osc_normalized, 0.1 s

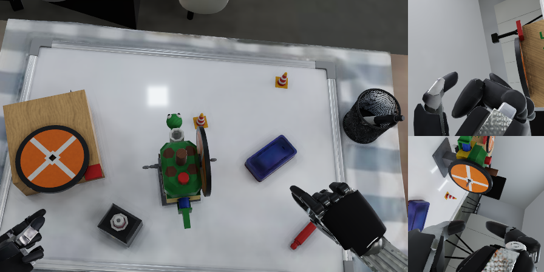R 358 -113 181, 55 79 -26, -7 35 93, 27, tips 16 21 147, -1 70 141, -6 41 89, -15 37 86, -37 37 81. L 269 287 150, 90 -27 35, 42 25 -87, 43, tips 44 11 136, 58 76 125, 45 47 85, 53 47 79, 68 35 63. Camera 133 65 881, 39 -3 -92, 12 -99 8

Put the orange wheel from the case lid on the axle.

[0.000, 0.000, 0.000, 0.000, 0.000, 0.000, 0.35, 0.000, 0.000, 0.000, 0.000, 0.000, 0.000, 0.000, 0.000, 0.000, 0.000, 0.000, 0.000, 0.000, 0.000, 0.000, 0.035, 0.008, -0.053, -0.100, 0.108, 0.099, 0.17, 0.000, 0.000, 0.000, 0.000, 0.000, 0.000, 0.000, 0.000, 0.000, 0.000, 0.000, 0.000, 0.000, 0.000, 0.000]
